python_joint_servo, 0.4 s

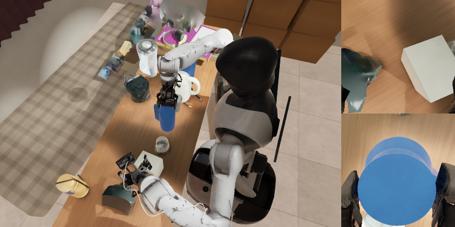R joints -140 79 164 -77 31 -48 63, 372 88 236, -17 44 -88, 93 36 0, 82. L joints 113 -30 -160 -117 -7 -18 -81, 355 449 278, 73 -30 -61, -38 -93 0, 120. Camera 89 596 1165, 23 -45 -86, -89 -45 0
right.servo_j([-2.448, 1.382, 2.854, -1.351, 0.537, -0.843, 1.097])
right.gripper.move(0.082)
left.servo_j([1.968, -0.525, -2.800, -2.038, -0.126, -0.311, -1.415])
left.gripper.move(0.120)

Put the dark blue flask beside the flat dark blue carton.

right.gripper.move(0.058)
